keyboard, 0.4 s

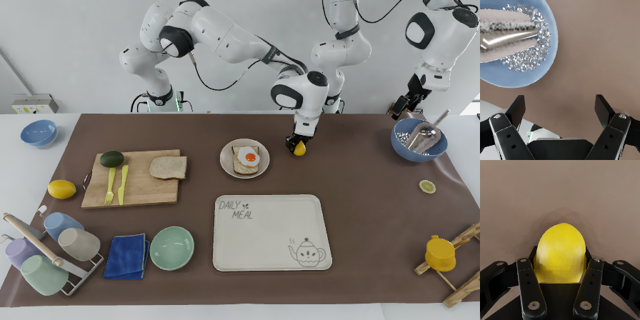R 243 866 704, 0 100 0, -86 0 -52, 53. L 587 681 713, 0 100 -1, -85 0 -52, 84. Camera 889, 1 80 60, 100 -1 0

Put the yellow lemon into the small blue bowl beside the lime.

R> a3 r53 w1 x40
